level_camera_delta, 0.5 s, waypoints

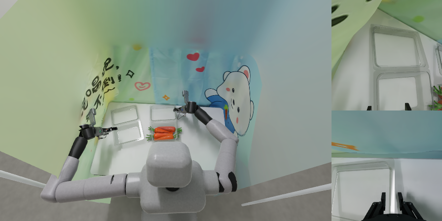R 86 1209 698, -34 87 37, 93 37 -2, 23. L -383 1126 488, 25 88 40, 90 -36 24, 68. Camera 1259, 0 86 50, 100 0 0

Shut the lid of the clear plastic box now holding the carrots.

R495513504500500500496 L500500500500500500501
